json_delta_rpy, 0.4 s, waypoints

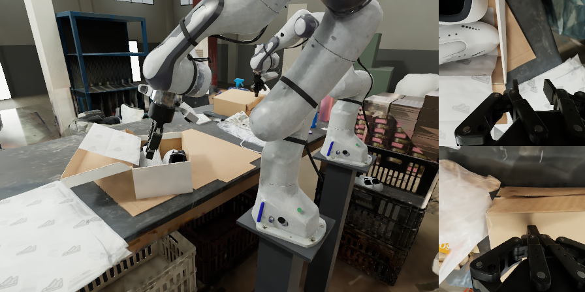R 648 -605 161, 16 -18 -97, 13 98 -16, 0. L 353 501 198, 20 28 -94, -80 59 0, 42. Camera -290 937 540, 58 -71 -39, -77 -64 1

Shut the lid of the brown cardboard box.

{"right": {"position": {"x": -8.6, "y": -0.3, "z": -17.9}, "rotation": {"roll": 0.9, "pitch": -1.1, "yaw": 0.9}}, "left": {"position": {"x": 0.2, "y": 0.2, "z": 0.2}, "rotation": {"roll": 0.0, "pitch": 0.0, "yaw": -0.1}, "grip": 0.47}}
